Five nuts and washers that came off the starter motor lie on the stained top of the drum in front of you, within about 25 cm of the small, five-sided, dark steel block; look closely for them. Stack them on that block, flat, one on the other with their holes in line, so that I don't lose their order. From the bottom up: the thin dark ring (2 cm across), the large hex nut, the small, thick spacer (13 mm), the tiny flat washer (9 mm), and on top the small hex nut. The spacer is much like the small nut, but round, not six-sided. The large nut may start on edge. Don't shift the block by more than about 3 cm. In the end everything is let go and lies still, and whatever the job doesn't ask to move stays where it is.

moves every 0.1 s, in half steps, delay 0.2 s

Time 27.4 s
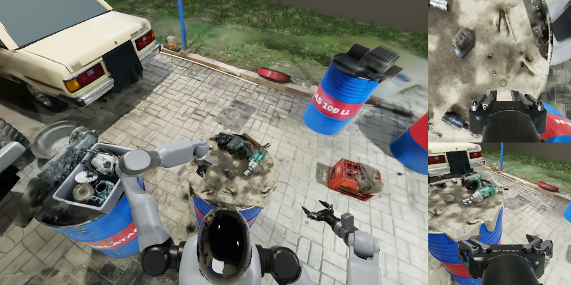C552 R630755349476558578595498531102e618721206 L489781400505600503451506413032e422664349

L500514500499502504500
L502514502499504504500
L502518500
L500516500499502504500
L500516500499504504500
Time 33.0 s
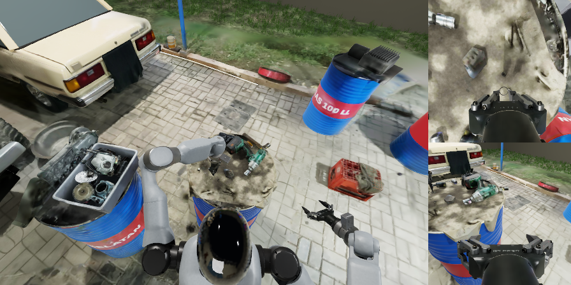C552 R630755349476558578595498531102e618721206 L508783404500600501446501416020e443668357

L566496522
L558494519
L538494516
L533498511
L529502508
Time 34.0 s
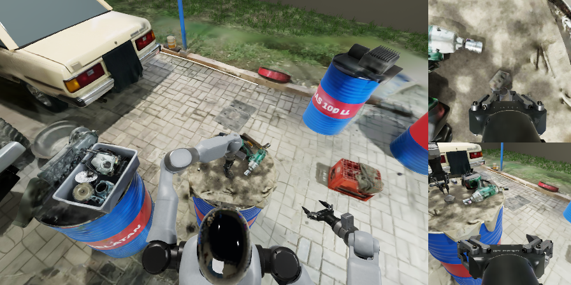C552 R630755349476558578595498531102e618721206 L528784410500600501446501416020e460678361

L506510501
L506510503
L504506501
Le495510503
Le493508503
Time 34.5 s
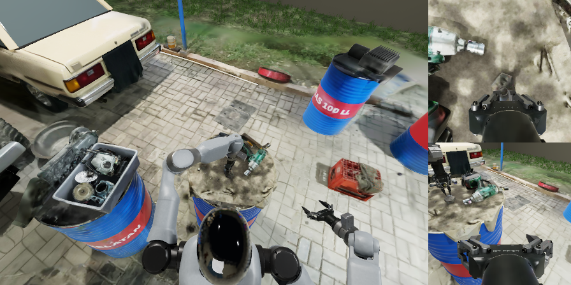C552 R630755349476558578595498531102e618721206 L530787410500600501446501416020e461680362

L502496498
L502496500
L502496500
L502496500
L502496500
L502496500
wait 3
L500504500
L500510500
L500514500
L500512500
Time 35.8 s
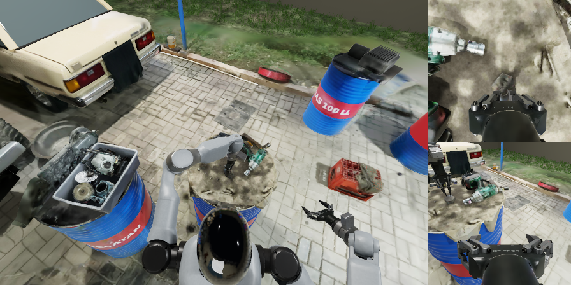C552 R630755349476558578595498531102e618721206 L530787410500600501446501416020e461682362

L498510500
L498506500
L498504500
hold
hold
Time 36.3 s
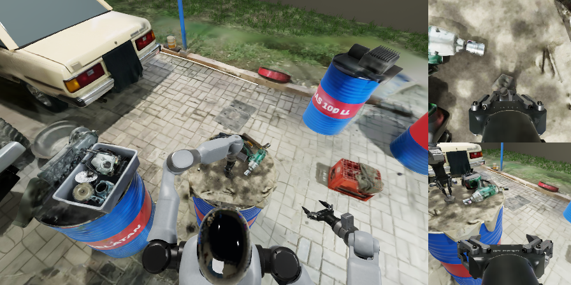C552 R630755349476558578595498531102e618721206 L531789410500600501446501416020e461683362

hold
L498504500500500500514
L498502500500500500509
L500502500500500500506
hold
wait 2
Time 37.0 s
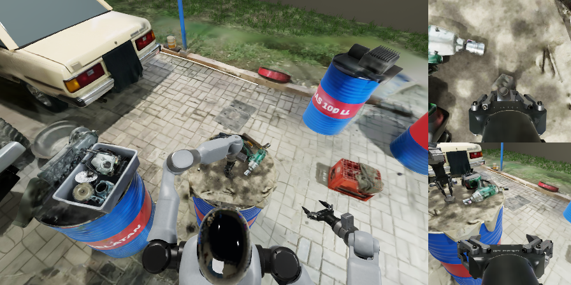C552 R630755349476558578595498531102e618721206 L530789410500600501446501416030e461683362

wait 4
L500488500
L500476500
L473468504
L449468507
L430478510500500502506
L428488508501500504506
L430494506501500504505
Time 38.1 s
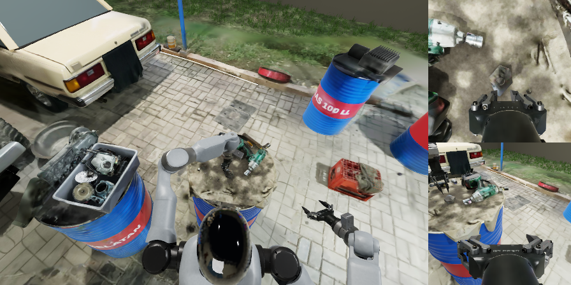C552 R630755349476558578595498531102e618721206 L523784412500600502447501415030e455679362

L428494508
L428496508502502502500
L426498509503502505500
L430500508
L430500506502500502500
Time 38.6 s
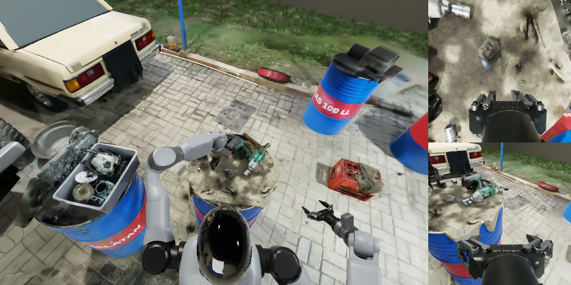C552 R630755349476558578595498531102e618721206 L505782415497600503447501416035e443676360

L432500508501500504500
L457498504
L465500501
L465502503
L463502505502500502500
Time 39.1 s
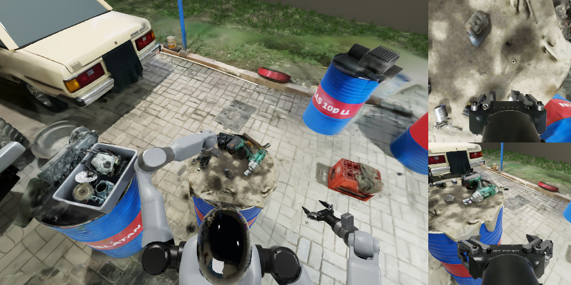C552 R630755349476558578595498531102e618721206 L490783417494600505446501416035e434674357

L471500504e491486493
L480500501e495484493
L484500502
L490504501
L490506501
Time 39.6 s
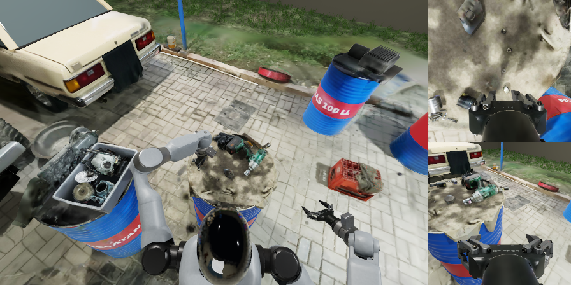C552 R630755349476558578595498531102e618721206 L483783418493600506446501416035e431672356

L488508500
L488510500502500502500
L490510499
L496506497
hold
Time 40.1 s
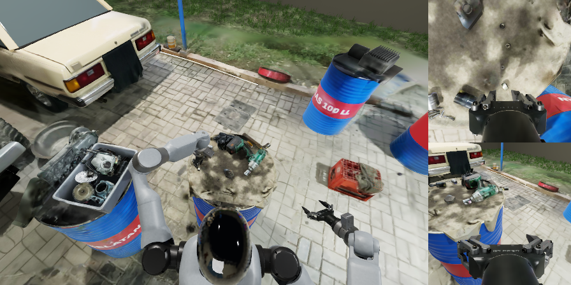C552 R630755349476558578595498531102e618721206 L480785418493600506446501416035e429672355

hold
hold
L498500500502504500500
L498500500506510503500
L500502498511520506500
L503502496515526508500
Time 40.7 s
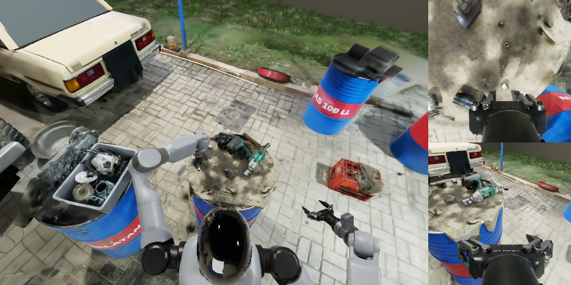C552 R630755349476558578595498531102e618721206 L479786418492599508444502417035e429672355

L501504492515530510500
L501504492515532510500
L501504492515532510500
L501504492515530510500
L501504492517530509500
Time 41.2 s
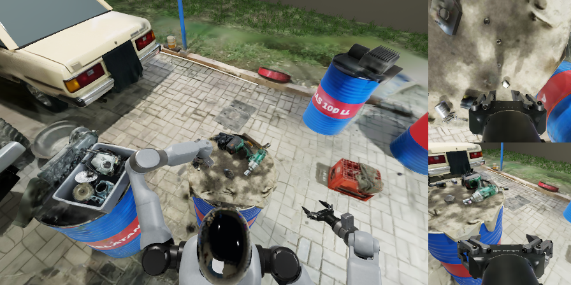C552 R630755349476558578595498531102e618721206 L479786419488596525426508434035e428668353

L501504492517530509500
L499506490515530510500
L501504490515530510500
L501504492517530511500
L501504492517530511500
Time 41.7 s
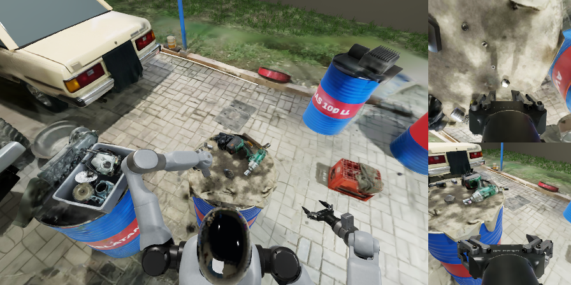C552 R630755349476558578595498531102e618721206 L479787419489590543410509457035e427664351

L499506490515530510500
L499506492515530510500
L499506492515528510500
L499506492515528510500
L501508492511520508500
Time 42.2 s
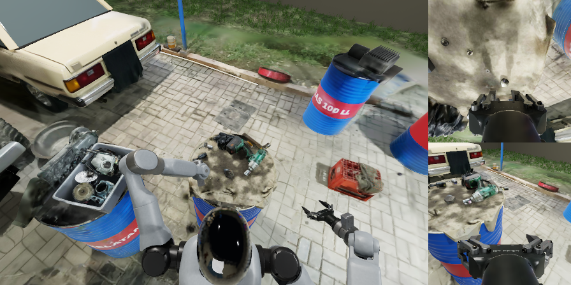C552 R630755349476558578595498531102e618721206 L479788419495581559401505484035e428661349

L499514492505512505500
L503516496502508502500
L498516498
L500514500
L500510500
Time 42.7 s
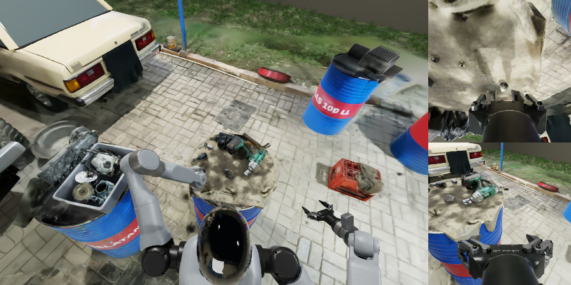C552 R630755349476558578595498531102e618721206 L479790418500577564400501498035e429660349

L500506500502500500479
L500502500502500500479
L500502498500500500485e494506501
L500500498498500500493
L500502498498500500494
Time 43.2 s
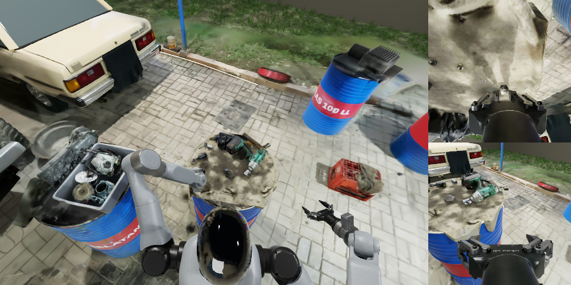C552 R630755349476558578595498531102e618721206 L479792419500576565400501498022e430662350

L500500498500500500494
L500500498500500500504
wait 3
L500498498486496498500
L500496498470492496490
L502494500467488493490
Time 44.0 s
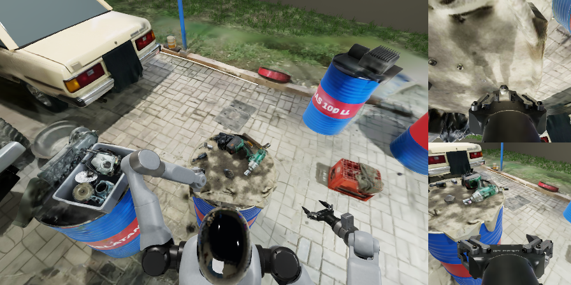C552 R630755349476558578595498531102e618721206 L479792418500577563400501498021e429662350

L501494504469488493504
L501494506468490495500
L499494510469490493500
L500494512469488493500
L500494512469488493500
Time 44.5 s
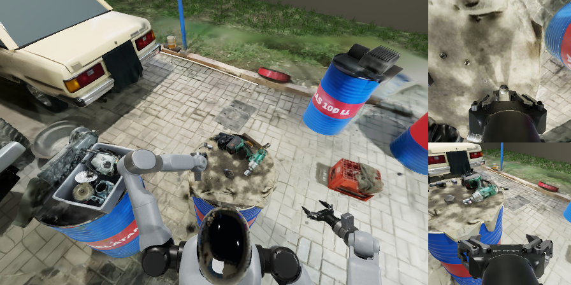C552 R630755349476558578595498531102e618721206 L479792416499593537401503489021e426662349

L502496514471490494500
L500496514470490496500
L500496512468488495500
L502496514469488493500
L500498516471488494500
